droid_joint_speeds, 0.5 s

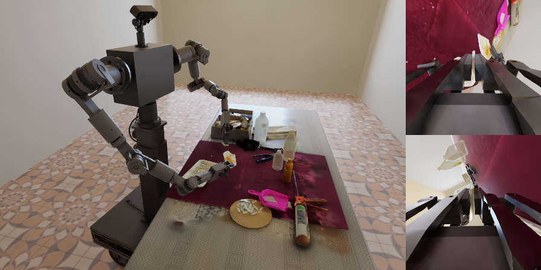R joints 125 -101 -112 -21 125 46 -19, 501 133 95, 20 96 -21, -42 -11 -90, 7. L joints 107 70 -74 -115 -46 43 -66, 407 290 153, 33 -67 -66, 47 -49 74, 5. Torso joints 91. Base. Camera 926 -1078 910, -40 81 -44, 89 45 0

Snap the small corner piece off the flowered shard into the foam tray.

[0.00, 0.00, 0.00, 0.00, 0.00, 0.00, 0.00, 1.00, -0.28, 0.48, 0.51, 0.31, 0.64, 0.40, 0.32, 1.00, 0.000, 0.000, 0.000, 0.002]
